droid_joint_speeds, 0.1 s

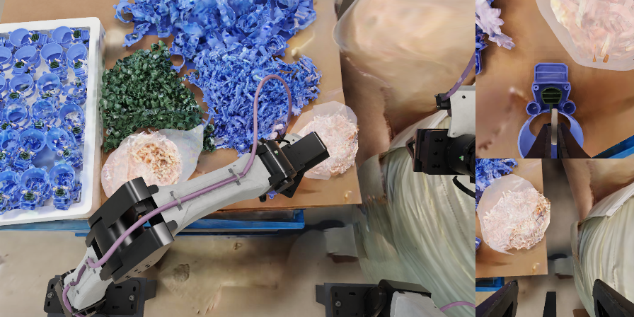R joints -6 71 81 -72 -3 -6, 275 -327 277, 47 1 -88, 2 -100 0, 55. L joints -58 129 102 -49 -8 -30, 279 -93 53, 25 -13 -96, -46 -89 0, 4. Camera 68 -5 807, 31 1 -95, 3 -100 0

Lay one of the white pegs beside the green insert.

[0.00, 0.00, 0.00, 0.00, 0.00, 0.00, 0.39, 0.00, 0.12, 0.15, -0.03, 0.06, 0.04, 0.99]
